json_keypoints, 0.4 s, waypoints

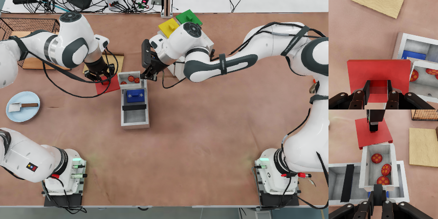R 392 121 206, -4 57 -82, 100 6 -1, 17. L 364 309 207, -12 -6 -99, 27 -96 3, 32. Camera -90 27 1044, 34 0 -94, 0 -100 0
{"right": {"points": [397.0, 52.9, 304.8, 373.9, 120.1, 206.4, 410.5, 122.3, 206.1]}, "left": {"points": [377.5, 315.9, 326.3, 370.8, 283.4, 208.0, 356.5, 333.7, 206.6]}}

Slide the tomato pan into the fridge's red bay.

{"right": {"points": [397.0, 52.9, 304.8, 382.1, 120.6, 206.3, 402.2, 121.9, 206.2]}, "left": {"points": [388.0, 317.0, 321.9, 376.6, 300.2, 203.2, 371.2, 319.9, 202.7]}}
